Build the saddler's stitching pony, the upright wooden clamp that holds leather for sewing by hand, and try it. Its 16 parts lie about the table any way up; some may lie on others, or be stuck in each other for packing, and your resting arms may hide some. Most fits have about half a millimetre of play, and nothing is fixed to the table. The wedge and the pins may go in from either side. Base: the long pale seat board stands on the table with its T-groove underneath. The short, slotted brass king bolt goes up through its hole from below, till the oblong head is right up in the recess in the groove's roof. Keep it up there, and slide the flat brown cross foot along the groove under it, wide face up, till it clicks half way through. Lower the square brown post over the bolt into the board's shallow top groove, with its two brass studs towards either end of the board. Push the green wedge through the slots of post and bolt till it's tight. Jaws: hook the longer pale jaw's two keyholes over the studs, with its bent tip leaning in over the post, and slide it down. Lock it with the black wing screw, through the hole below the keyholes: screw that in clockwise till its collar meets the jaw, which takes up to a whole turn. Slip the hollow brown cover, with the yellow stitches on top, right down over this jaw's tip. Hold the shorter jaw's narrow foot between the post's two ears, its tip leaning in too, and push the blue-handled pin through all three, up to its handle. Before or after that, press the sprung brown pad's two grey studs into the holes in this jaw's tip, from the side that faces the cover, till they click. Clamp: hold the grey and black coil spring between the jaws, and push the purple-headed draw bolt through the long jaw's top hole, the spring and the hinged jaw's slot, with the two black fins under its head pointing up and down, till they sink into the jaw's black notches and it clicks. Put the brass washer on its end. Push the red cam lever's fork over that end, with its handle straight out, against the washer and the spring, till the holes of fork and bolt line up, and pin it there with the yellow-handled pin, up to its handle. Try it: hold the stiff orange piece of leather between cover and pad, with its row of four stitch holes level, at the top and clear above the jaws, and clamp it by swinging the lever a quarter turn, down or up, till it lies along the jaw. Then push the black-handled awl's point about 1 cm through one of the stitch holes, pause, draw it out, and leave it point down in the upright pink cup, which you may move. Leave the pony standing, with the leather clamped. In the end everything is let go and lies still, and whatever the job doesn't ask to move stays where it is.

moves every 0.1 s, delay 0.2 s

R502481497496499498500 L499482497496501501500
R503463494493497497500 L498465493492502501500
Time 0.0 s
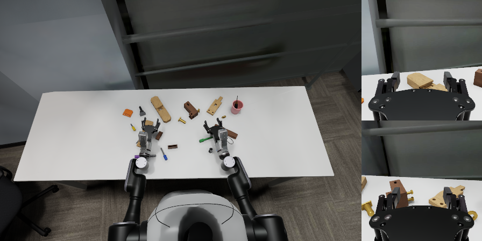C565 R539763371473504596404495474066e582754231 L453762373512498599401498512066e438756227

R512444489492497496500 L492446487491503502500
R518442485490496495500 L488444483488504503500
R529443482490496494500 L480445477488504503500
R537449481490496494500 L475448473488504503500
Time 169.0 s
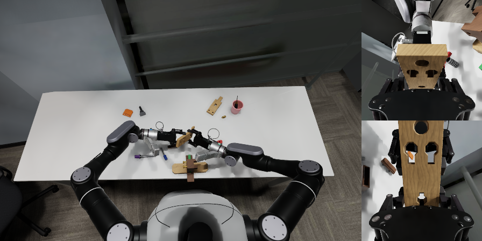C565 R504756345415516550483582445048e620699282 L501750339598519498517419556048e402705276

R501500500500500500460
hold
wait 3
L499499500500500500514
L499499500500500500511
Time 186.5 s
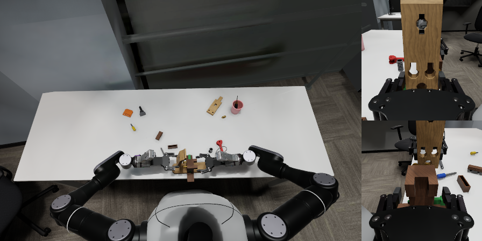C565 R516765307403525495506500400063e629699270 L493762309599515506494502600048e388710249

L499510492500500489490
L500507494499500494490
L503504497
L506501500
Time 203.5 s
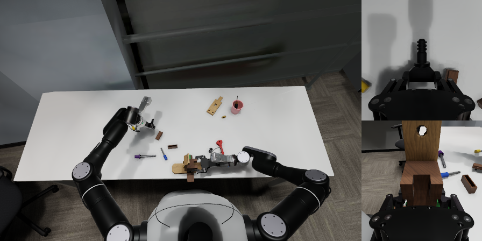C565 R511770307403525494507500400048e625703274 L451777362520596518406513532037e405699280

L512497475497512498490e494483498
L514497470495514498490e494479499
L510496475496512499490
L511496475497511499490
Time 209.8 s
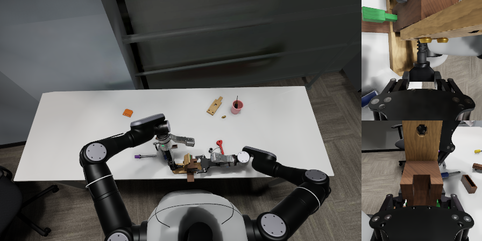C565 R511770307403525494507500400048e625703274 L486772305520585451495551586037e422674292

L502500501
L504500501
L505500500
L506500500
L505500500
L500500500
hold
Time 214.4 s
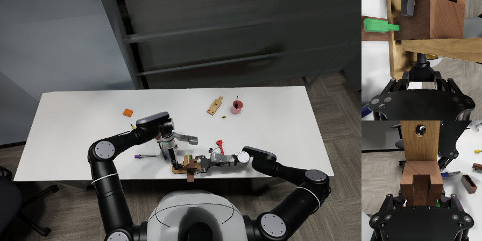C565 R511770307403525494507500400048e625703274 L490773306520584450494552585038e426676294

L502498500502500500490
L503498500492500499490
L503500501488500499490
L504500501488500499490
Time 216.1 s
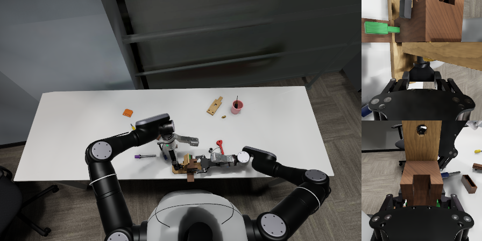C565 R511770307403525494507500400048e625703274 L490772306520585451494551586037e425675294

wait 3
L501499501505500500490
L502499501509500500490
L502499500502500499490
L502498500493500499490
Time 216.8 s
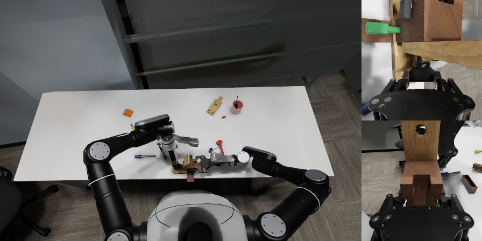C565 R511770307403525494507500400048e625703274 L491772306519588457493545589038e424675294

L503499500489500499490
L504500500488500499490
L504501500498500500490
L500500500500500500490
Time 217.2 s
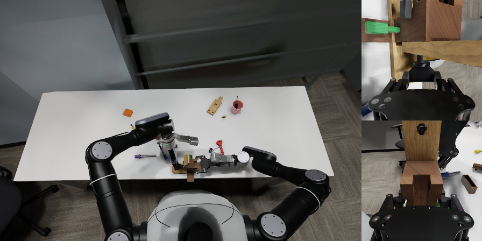C565 R511770307403525494507500400048e625703274 L491772306521582446493556583038e426676294

L500500500500500500490
hold
hold
hold
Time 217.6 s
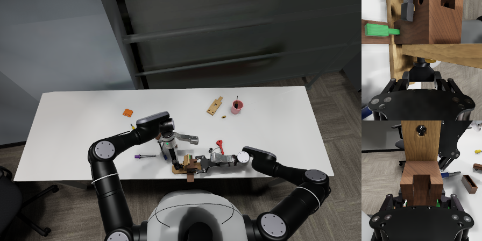C565 R511770307403525493507500400048e625703274 L491772306521582447493556583038e427676295

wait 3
L500501500500500500516
L500501500500500500516
L500501500500500500515
hold
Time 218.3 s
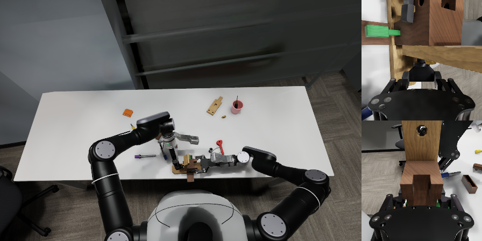C565 R511770307403525493507500400048e625703274 L492772306521582447493556583049e427676295

hold
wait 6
L497484509
L494469518
L495468518501496495500
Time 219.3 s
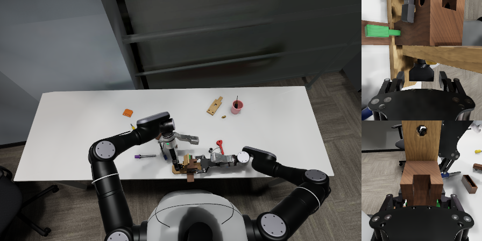C565 R511770307403525493507500400048e625703274 L491770306521581446494557582053e426675294

L496474509501493490500
L496480500501491486500
L498484498501490484500
L497488495500489484500
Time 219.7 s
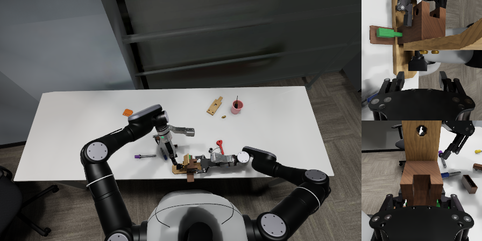C565 R511770307403525493507500400048e625703274 L489760311534579449494556583053e419672290

L496491494500489484500e464507476
L496496493500489483500e467510476
L495500494500489484500
L495505493499489484500
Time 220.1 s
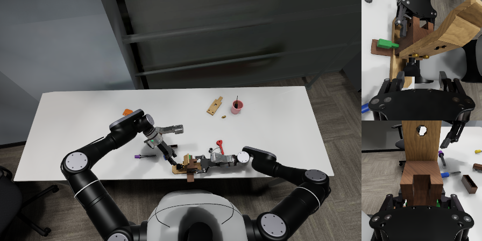C565 R511770307403525493507500400048e625703274 L489756310559569458495555583053e405676281

L495508492499490484500
L495513492500490484500
L496516493500489484500
L497520493499489484500
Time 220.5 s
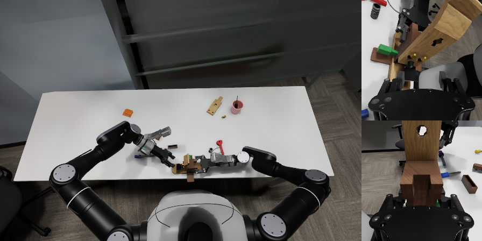C565 R511770307403525493507500400048e625703274 L487759308579553469496555583053e395684272

L497522494499489484500
L497525496499489485500
L498524496499490487500
L499518497499494491500
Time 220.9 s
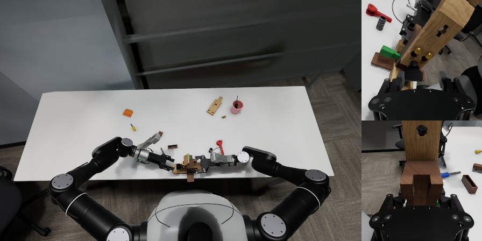C565 R511770307403525493507500400048e625703274 L486766306593533482496555583053e392693266

L504511498499497496500
L510507500
L511504500
L509503500
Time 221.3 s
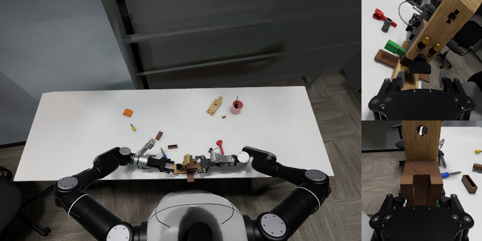C565 R511770307403525493507500400048e625703274 L488772306596526488495556583053e392698265

L507501501e501506500
L508500500e501506499
L508499500
L508499499
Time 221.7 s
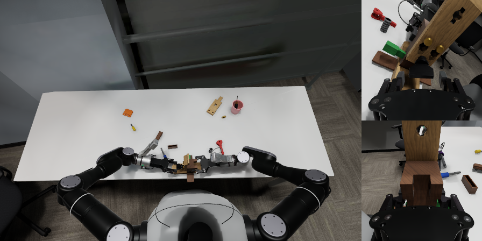C565 R511770307403525493507500400048e625703274 L491773306596526488495556583053e393700266

L506499499
L503499499
L502499500
L502499500
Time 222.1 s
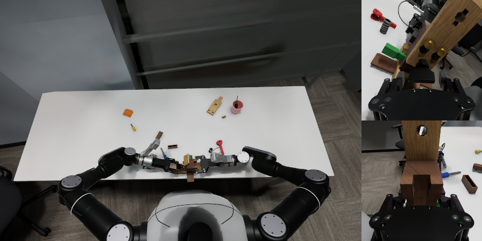C565 R511770307403525493507500400048e625703274 L492773306596526488495556583053e394701266

hold
hold
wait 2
L500500500500500500460
L500500500500500500460
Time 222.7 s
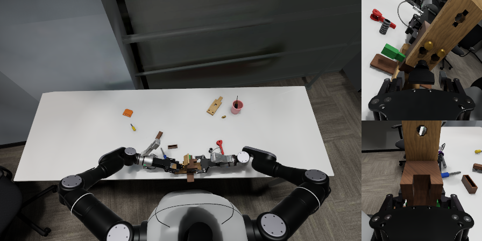C565 R511770307403525493507500400048e625703274 L493773306596526488496556583053e394701266

L500500500500500500460
L500500500500500500463
L500500500500500500463
L500500500500500500463
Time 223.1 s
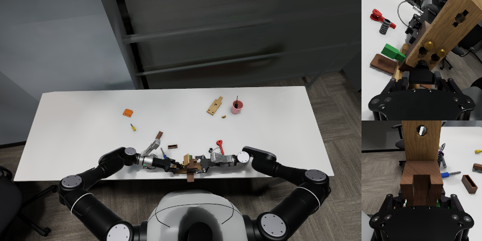C565 R511770307403525493507500400048e625703274 L493773306596526488496556583038e394701267

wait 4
L501500500
L502500500
L502500500
L502500500
L502500500
L503500500
L500500500
hold
hold
hold
L501500500508500500490
L501500500516500501490
L501500500519499501490
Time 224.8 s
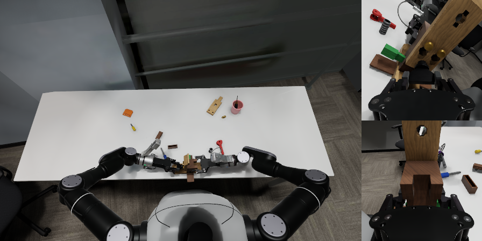C565 R511770307403525493507500400048e625703274 L493773306596526489496552585038e393701266

L502500500519499501490
L500500500500500500490
L500500500500500500490
L500501501504500500490
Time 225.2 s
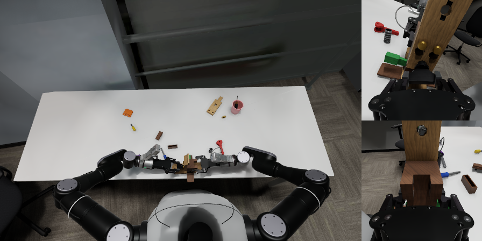C565 R511770307403525494507500400048e625703274 L493773306596529495494537593038e391700263

L499500499
hold
hold
hold
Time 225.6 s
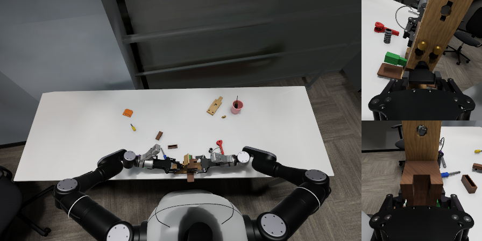C565 R511770307403525494507500400048e625703274 L493773306596529495494534594038e391699262

hold
L500500500509500501490
L500501501517500501490
L500501500519500501490
L500501500518500501490
L500501500518500501490
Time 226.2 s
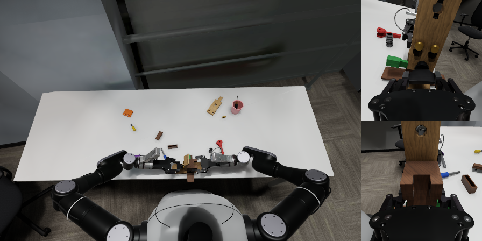C565 R511770307403525494507500400048e625703274 L493772306595531502494511599038e390699260

L500501501519500501490
L500501501519499501490
L500502501518499501490
L500502501518499501490
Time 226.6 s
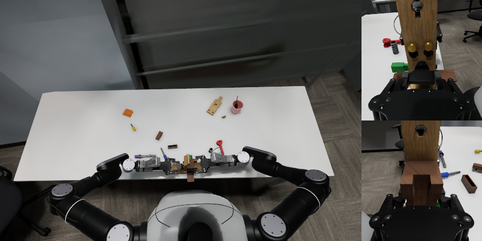C565 R511770307403525494507500400048e625703274 L493772307595531510495486599038e388699257

L500502501519500501490
L500502501519500501490
L500502502518499501490e497508489
L500501502518499501490e498509489
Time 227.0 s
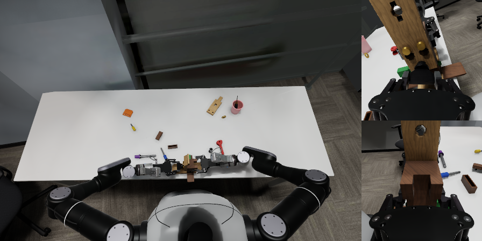C565 R511770307403525494507500400048e625703274 L494772307594528519495455589038e387700254

L500501502519499501490
L500502502519499501490
L500502502519499501490
L500502502511499501490
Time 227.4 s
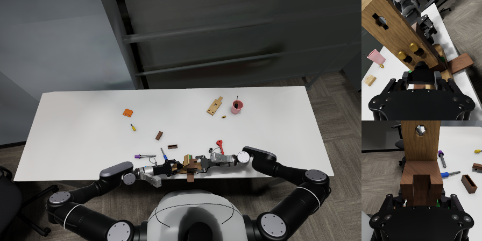C565 R511770307403525494507500400048e625703274 L494772307594524526496435576038e386702251

L500502502
L500502502
L500502502
L500502502
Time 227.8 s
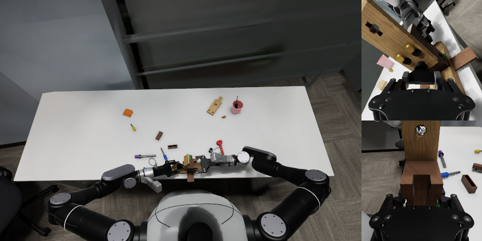C565 R511770307403525494507500400048e625703274 L494772307594522528496428569038e386703250

L500502502
L500502502
L500502502
L500502502500500501514
L500502502500500501514
L500501502500500501512
L499500503
L499500502
hold
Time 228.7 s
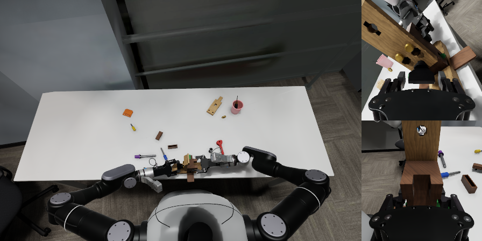C565 R511770307403525494507500400048e625703274 L494773307593523528496428570050e387703251

hold
L500500500492500500500
L500500499484499499500
L501499499481500499500
L501499497481500499500
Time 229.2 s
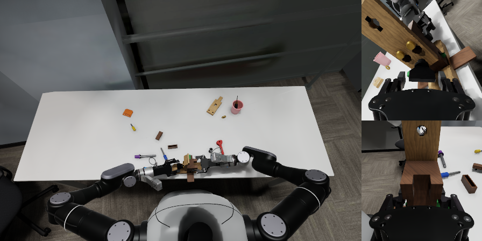C565 R511770307403525494507500400048e625703274 L493773307593526525495440580050e387702251

L501498499481500499500
L500500499481500500500
L500500500481500500500
L500500500481500499500
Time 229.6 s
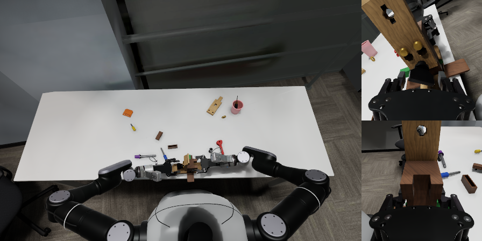C565 R511770307403525494507500400048e625703274 L494772307594530518494462592050e387701253

L500501500481499499500
L500501500481499500500
L500500499481500500500
L500500500482500500500e503504504
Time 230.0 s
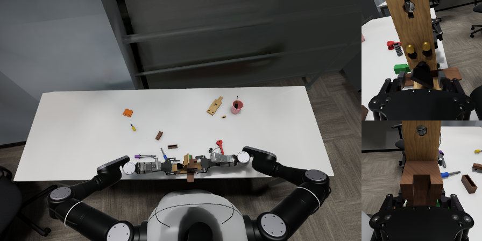C565 R511770307403525494507500400048e625703274 L494773306594532509493493600050e388700256

L499501500481500500500e503505504
L500500500481500499500
L500500500481500499500
L500500500481500500500
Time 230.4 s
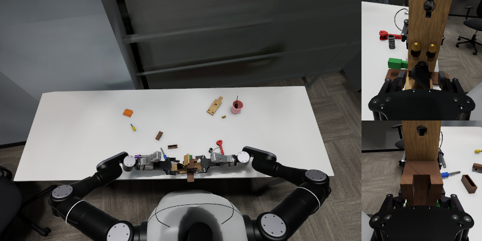C565 R511770307403525494507500400048e625703274 L494773306595532500493521598050e389701259

L500499501481500500500
L501499501481500499500
L501500501482500500500
L500500501481500500500
